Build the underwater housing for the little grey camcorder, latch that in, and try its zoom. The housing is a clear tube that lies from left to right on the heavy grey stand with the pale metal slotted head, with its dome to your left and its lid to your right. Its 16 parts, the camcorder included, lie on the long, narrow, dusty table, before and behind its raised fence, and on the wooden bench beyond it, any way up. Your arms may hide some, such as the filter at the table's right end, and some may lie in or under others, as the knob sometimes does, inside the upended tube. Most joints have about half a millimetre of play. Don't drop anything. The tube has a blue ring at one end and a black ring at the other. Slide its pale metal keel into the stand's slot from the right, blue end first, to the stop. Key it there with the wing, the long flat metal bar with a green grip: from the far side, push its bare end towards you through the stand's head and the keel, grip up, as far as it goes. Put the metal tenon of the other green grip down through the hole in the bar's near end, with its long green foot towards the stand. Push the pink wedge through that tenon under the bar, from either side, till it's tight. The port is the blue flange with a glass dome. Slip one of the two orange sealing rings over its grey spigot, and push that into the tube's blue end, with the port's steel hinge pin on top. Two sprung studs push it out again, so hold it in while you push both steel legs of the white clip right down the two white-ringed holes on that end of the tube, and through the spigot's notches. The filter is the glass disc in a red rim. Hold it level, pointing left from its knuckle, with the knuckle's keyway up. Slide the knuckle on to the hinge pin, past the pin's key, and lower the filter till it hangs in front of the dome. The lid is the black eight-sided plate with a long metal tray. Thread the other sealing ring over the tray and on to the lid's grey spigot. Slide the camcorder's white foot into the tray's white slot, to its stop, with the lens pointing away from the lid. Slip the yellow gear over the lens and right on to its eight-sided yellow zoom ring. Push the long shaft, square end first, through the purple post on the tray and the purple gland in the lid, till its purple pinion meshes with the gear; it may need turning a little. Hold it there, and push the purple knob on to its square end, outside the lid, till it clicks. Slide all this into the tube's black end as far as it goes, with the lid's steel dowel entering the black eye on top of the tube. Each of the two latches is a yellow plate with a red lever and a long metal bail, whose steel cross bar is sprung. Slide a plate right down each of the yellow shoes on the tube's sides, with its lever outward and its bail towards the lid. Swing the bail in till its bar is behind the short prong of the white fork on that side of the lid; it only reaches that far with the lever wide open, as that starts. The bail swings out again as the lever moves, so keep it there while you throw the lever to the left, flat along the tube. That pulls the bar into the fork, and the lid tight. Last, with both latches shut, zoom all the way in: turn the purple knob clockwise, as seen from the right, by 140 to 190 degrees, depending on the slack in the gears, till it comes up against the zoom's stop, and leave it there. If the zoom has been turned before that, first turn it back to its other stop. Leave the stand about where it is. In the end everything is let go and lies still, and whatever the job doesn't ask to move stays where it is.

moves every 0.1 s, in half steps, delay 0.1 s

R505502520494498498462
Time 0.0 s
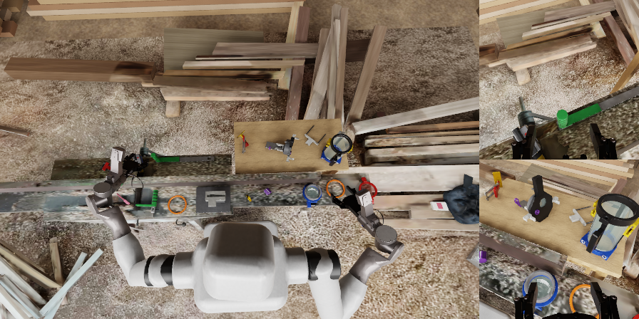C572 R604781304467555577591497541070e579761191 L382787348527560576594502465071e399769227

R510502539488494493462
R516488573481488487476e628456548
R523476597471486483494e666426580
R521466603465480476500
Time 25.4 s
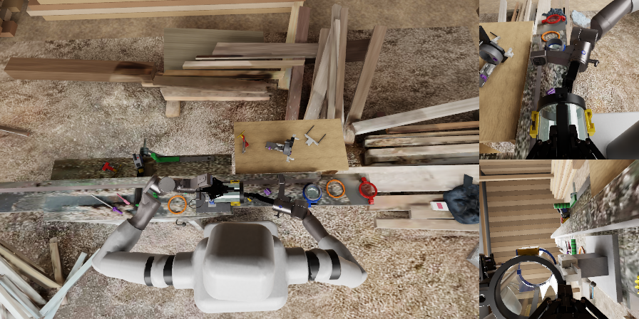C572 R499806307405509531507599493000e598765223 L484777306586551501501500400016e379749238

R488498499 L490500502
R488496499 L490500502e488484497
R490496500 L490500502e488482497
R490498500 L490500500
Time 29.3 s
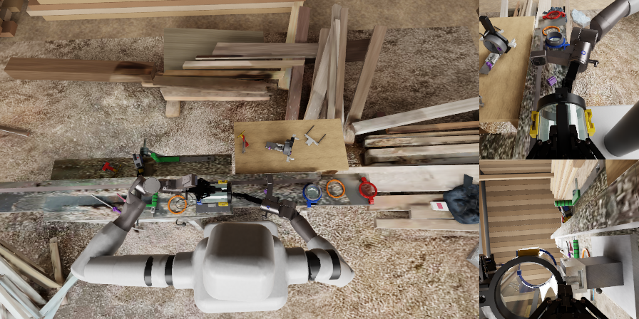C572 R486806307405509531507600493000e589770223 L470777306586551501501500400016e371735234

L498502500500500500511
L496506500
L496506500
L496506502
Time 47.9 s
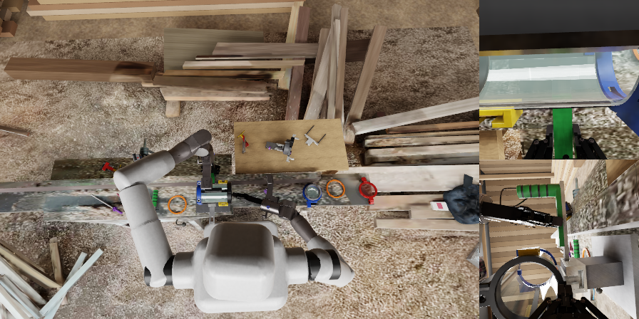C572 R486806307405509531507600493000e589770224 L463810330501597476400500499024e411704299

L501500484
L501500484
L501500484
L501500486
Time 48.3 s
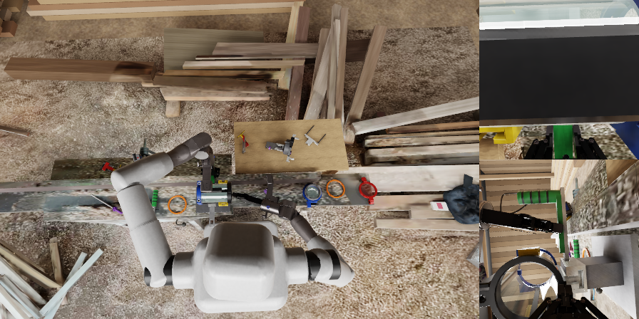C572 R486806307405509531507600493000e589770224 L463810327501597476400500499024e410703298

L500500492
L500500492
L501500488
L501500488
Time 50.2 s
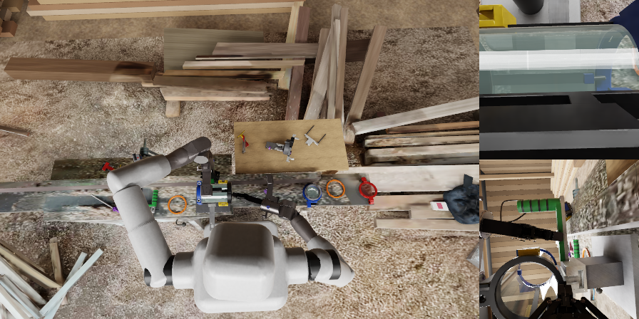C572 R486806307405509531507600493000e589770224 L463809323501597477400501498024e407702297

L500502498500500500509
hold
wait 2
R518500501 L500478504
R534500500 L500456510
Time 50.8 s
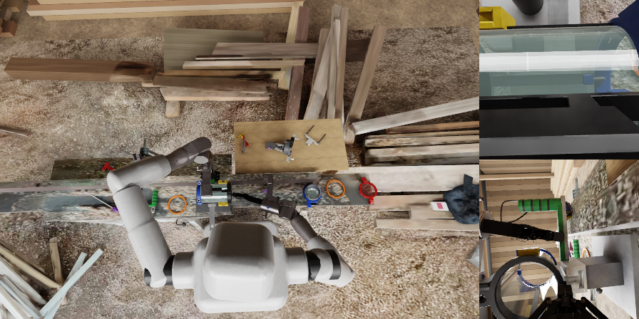C572 R486806307405508531507600493000e590770223 L463809322501597477400500499034e407701296

R539514480520498493500 L487426523510506496500
R534524458537496488500 L475404529518510495500
R529534435547494484500 L451394524526510493500
R530536427557492483500 L435392517530512491500
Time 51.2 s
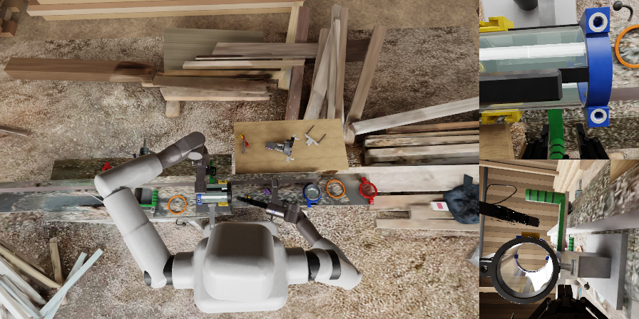C572 R493808301405507530512598513000e595766221 L458794326501599485400502503034e400694291

R527536429557490483500 L422412504525506487500
R527538437555490481500 L416432498523500485500
R519532445557490481500e501490474 L408470488517492485500
R513530449559492483500e495496472 L409494484511486485500
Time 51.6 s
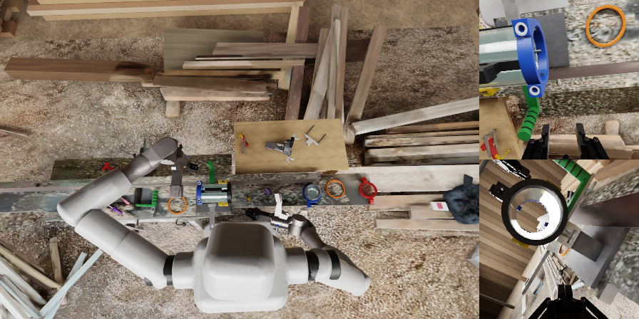C572 R497814288404507526521580556000e599762217 L441779327509600502401509508034e381690271

R502526458559494485500 L403530477503482486500
R494528460557492483500 L399554473499478486500
R478528465557492483500 L400574463494478492500
R465528468557492483500 L404582461492480496500
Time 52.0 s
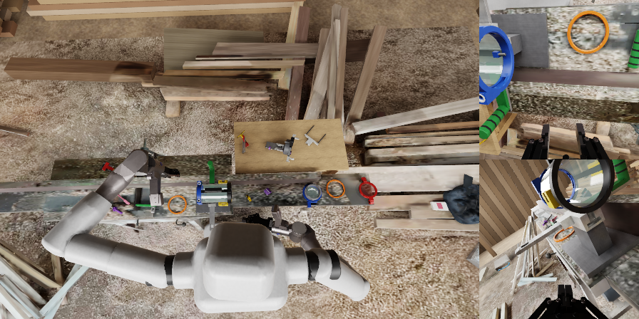C572 R496820278403509523525543587000e597763214 L421785323517598507402518496034e370700253

R449526476555492485500 L410588460490486500500
R437524481555492485500e445530485 L408590459490488506500
R446516491541494490500e449526486 L410590464492496510500
R460510500524500495500 L409592468493502514500
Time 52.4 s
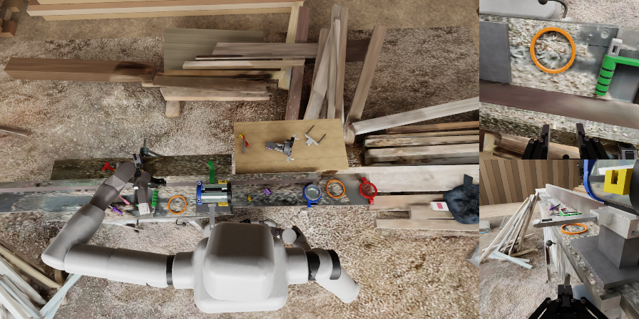C572 R485825272403512520520502598000e590767212 L402803316515599504402515487034e367705246

R484508503512502499500 L423586478495512516500
R496500504 L438578493497522516500
R504502504 L466560504497522512500
R502500504 L482544507498520508500e508516532
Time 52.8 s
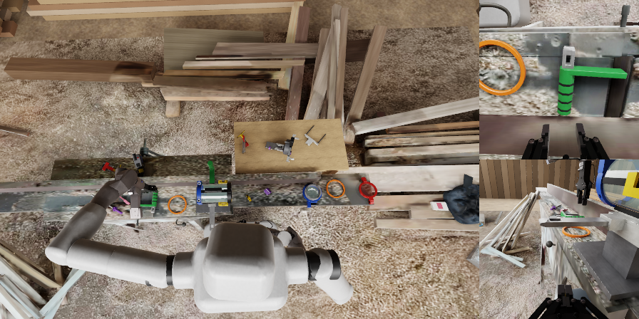C572 R482827272403511520520494598000e585769210 L387819314504600502400504498034e368707249

R502500504 L494522506500512504500e505514516
R502500504 L500508502
R504500504
R504500504
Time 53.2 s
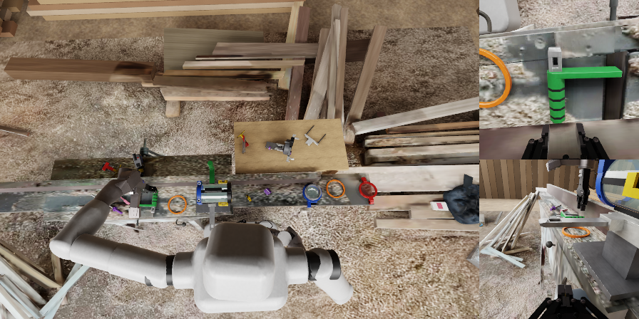C572 R482827272403511521520494598000e585769210 L385823315502600501400502505034e369709253

R502500504
R502502504
R502500504
R502500504
R502500504
R502500504
R502500504
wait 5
L506516502498500502500
L512534503498500504500
L510548500
L502556494496500502500
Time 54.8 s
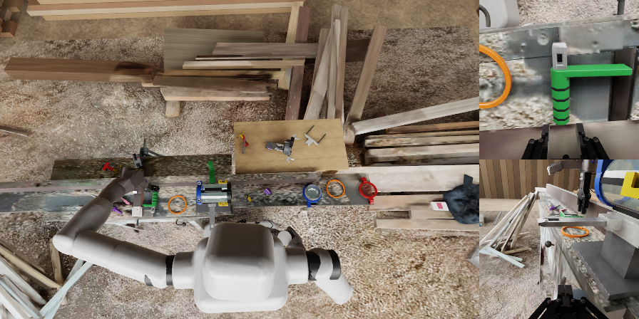C572 R482827272403511521520494598000e585769211 L387827317501600501400501505034e370710256

L498542492
L496528492
L498514496498500502466
L498506496500500502466
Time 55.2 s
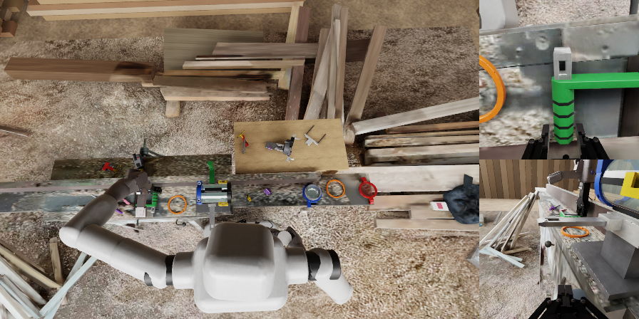C572 R482827272403511521520494598000e585769211 L388835316500600500400500504029e372712261

L498502498500500500477
L498502496500500500477
L498502496500500500477
L498502496
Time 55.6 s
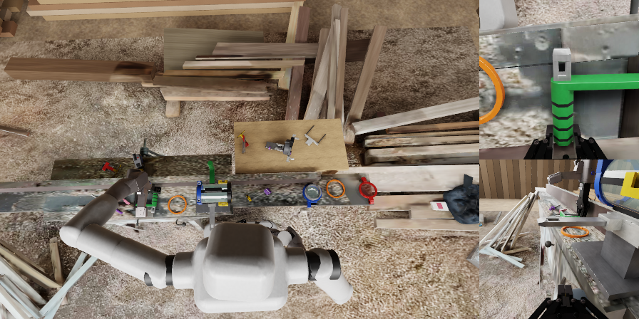C572 R482827272403511521520494598000e585769211 L388835316500600500400500505024e372712261

L498502496
L498502496
L498502496
L498502496
L498502496
L498502496
hold
L498478496
L498456496
L508442498502500496490
L518438497504502492490
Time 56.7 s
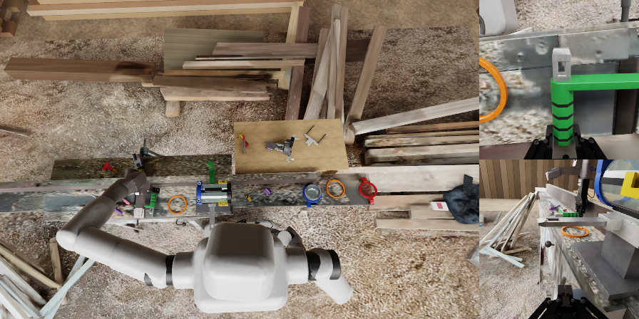C572 R482827272403511521520494598000e585769211 L387830314500600499400500505024e371711257

L541448476513506483490
L562456461521508475490
L587452446530514465490
L603440449538522460490
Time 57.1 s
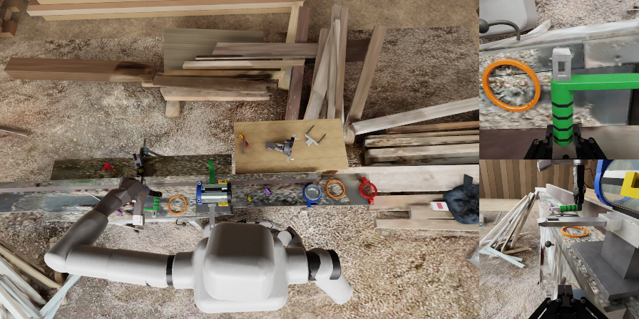C572 R482827272403511521520494598000e585769211 L397820308515598510402513512024e367709240

L613438449536524458490
L616442454534526456490
L611446447532532454490
L603448439532534456490e510478458
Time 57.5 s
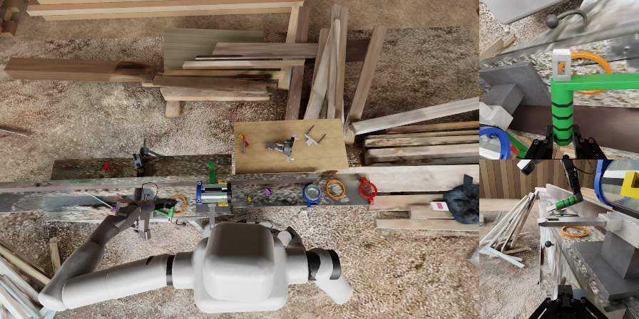C572 R482827272403511521520494598000e585769211 L421808298549583529415537538024e367710217

L589448438532534458490e505474480
L579450432532538459490
L567452435534540462490
L561454435534540464490
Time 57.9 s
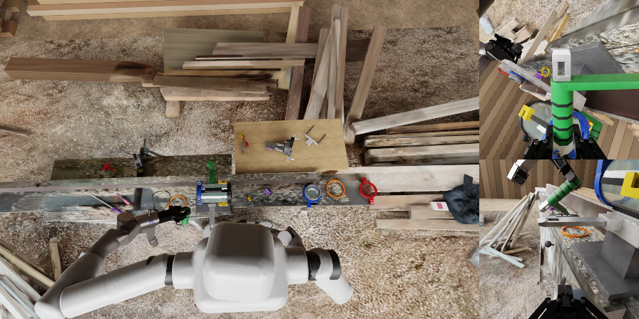C572 R482827272403511521520494598000e585769211 L440795286580553528445545570024e368707213

L561458441536540464490
L563460443538540464490e486506573
L564462453542536466490
L568464459544534466490
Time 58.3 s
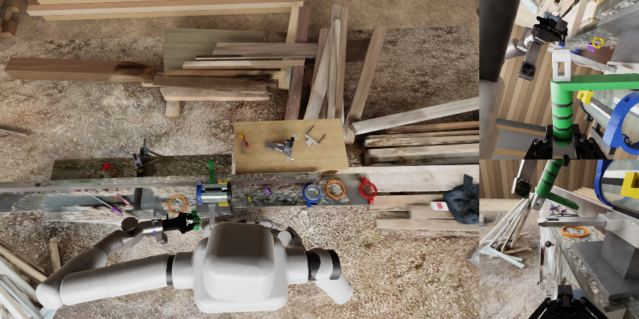C572 R482827272403511521520494598000e585769211 L454785274597522514480531593024e367708223

L559470479543524472490
L550474496541514478490
L528500503525506487490
L512524503508502494490
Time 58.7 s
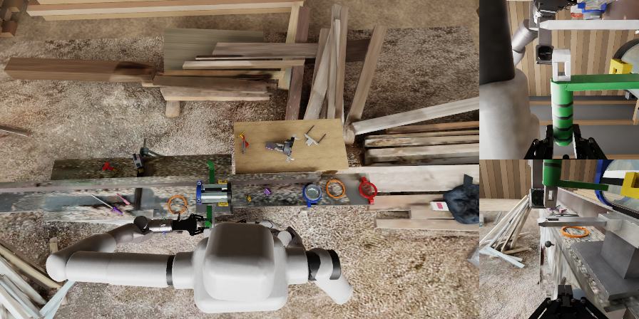C572 R482827272403511521520494598000e585769211 L465779270600501502498502600024e366713238

L502522502e504520510
L502508500e500512492
L500500504
hold
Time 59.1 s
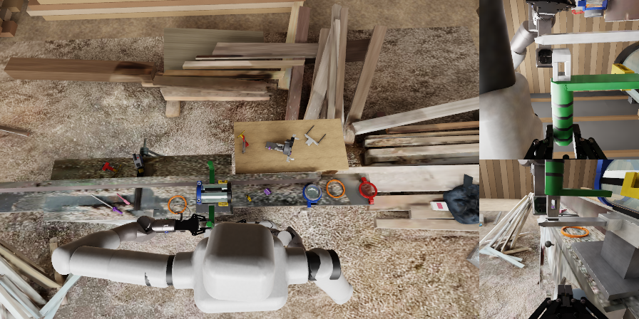C572 R482827272403511521520494598000e585769211 L466782270600499501499500600024e367716241

L500500504
L500500504
L500500504
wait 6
L498504502
L498508504498500500490
L500510502
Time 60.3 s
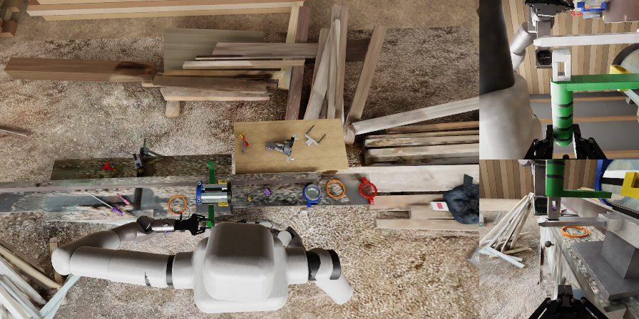C572 R482827272403511521520494598000e585769211 L465782271600500502498500600024e367716242

L500512498
L500514496
L502516496
L502516496
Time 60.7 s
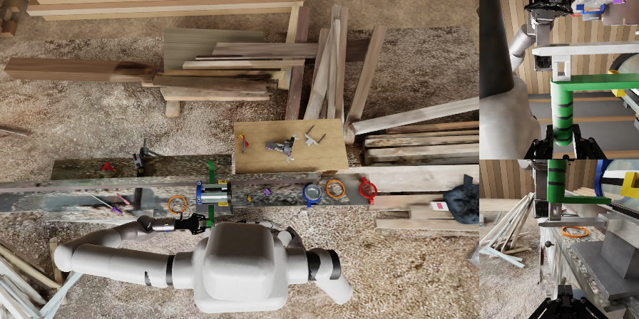C572 R482827272403511521520494598000e585769211 L465785271600500502498501600024e368718244

L500516498
L500516498
L500516496e502516498
L500514496e502518496
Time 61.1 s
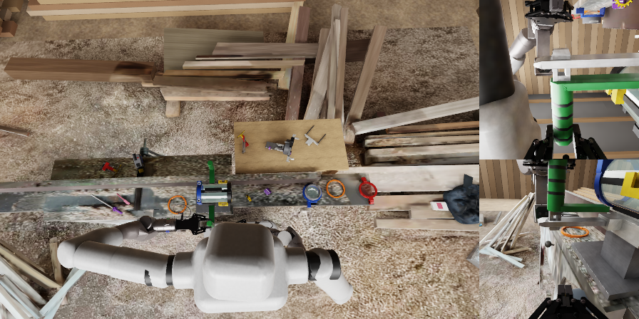C572 R482827272403511521520494598000e585769211 L465788271600500502498501600024e368720246

L500512498
L500512496
L502510496
L502510496
